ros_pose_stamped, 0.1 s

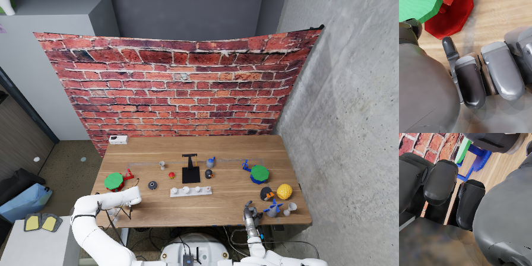R 399 -403 58, 63 -78 -2, -77 -62 -14, 75, tips -76 -121 230, -72 -213 229, -30 -139 134, -6 -137 139, 10 -146 127. L 523 504 67, 83 55 -11, -5 -13 -99, 31, tips -59 150 218, -58 191 219, -28 153 120, -7 157 116, 12 162 110. Camera -71 -41 1339, 65 0 -76, -2 -100 -1
right_pose: {position: {x: 0.3987, y: -0.4032, z: 0.0583}, orientation: {x: 0.620, y: -0.354, z: 0.652, w: 0.256}}
right_gripper: {position: 0.0752}
right_thumb: {thumb_x: -0.0764, thumb_y: -0.1213, thumb_z: 0.2299}
right_index: {index_x: -0.0723, index_y: -0.2134, index_z: 0.2293}
right_middle: {middle_x: -0.0295, middle_y: -0.1395, middle_z: 0.1340}
right_ring: {ring_x: -0.0060, ring_y: -0.1371, ring_z: 0.1395}
right_little: {little_x: 0.0097, little_y: -0.1462, little_z: 0.1270}
left_pose: {position: {x: 0.5234, y: 0.5035, z: 0.0668}, orientation: {x: -0.670, y: 0.326, z: -0.340, w: 0.574}}
left_gripper: {position: 0.0309}
left_thumb: {thumb_x: -0.0590, thumb_y: 0.1504, thumb_z: 0.2181}
left_index: {index_x: -0.0585, index_y: 0.1906, index_z: 0.2187}
left_middle: {middle_x: -0.0282, middle_y: 0.1535, middle_z: 0.1197}
left_ring: {ring_x: -0.0075, ring_y: 0.1570, ring_z: 0.1163}
left_little: {little_x: 0.0118, little_y: 0.1616, little_z: 0.1101}

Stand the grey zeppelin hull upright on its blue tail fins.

right_pose: {position: {x: 0.3709, y: -0.4550, z: 0.0563}, orientation: {x: 0.593, y: -0.304, z: 0.679, w: 0.307}}
right_gripper: {position: 0.0777}
right_thumb: {thumb_x: -0.0760, thumb_y: -0.1221, thumb_z: 0.2300}
left_pose: {position: {x: 0.5240, y: 0.5038, z: 0.0676}, orientation: {x: -0.670, y: 0.326, z: -0.339, w: 0.574}}
left_gripper: {position: 0.0335}
left_index: {index_x: -0.0584, index_y: 0.1904, index_z: 0.2186}
